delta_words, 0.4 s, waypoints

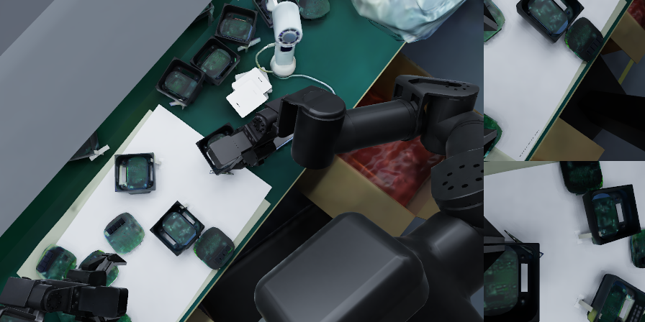R -13 968 182, -38 89 -24, -55 -1 84, 2. L -244 911 -88, 42 91 -3, -7 0 -100, 94. Camera 1052, 0 98 19, 100 0 0

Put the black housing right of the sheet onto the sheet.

R right 29 down 15 near 87 ccw 5 close 2 L left 1 tipaway 0 close 1
